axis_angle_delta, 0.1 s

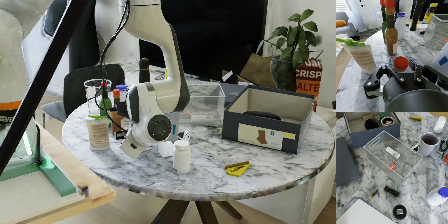R 372 6 30, 23 86 -46, 96 -28 -5, 66. Camera -216 -1016 596, 55 75 -38, 81 -59 0

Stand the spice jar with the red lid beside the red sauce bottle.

position: -0.8 -2.7 2.6; rotation: -0.91 0.38 0.15 0.4; gripper: 6.6
